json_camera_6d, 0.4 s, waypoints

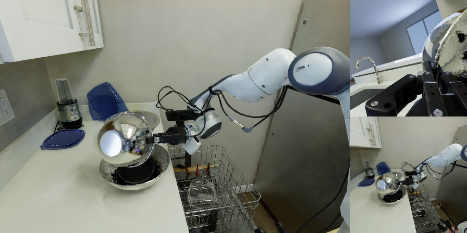R -86 80 564, -63 3 -78, -77 4 63, 10. Camera 505, 2 -91 -41
{"arm": {"position": [-0.086, 0.080, 0.564], "rotation": [-0.046, -0.999, 0.000, -0.775, 0.035, 0.631], "gripper": 0.010}}

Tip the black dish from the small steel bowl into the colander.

{"arm": {"position": [-0.084, 0.084, 0.567], "rotation": [-0.069, -0.997, 0.028, -0.775, 0.072, 0.628], "gripper": 0.000}}
